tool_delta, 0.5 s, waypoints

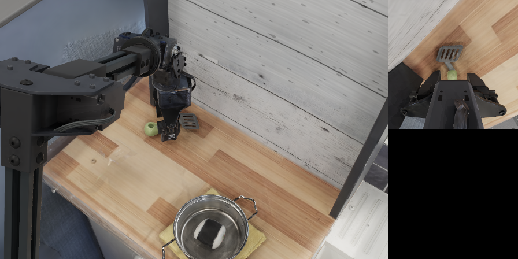R -44 589 451, -3 100 0, 19 0 -98, 44. Camera 610, 0 80 60, 100 0 0

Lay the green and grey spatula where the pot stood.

R499502505499500500487
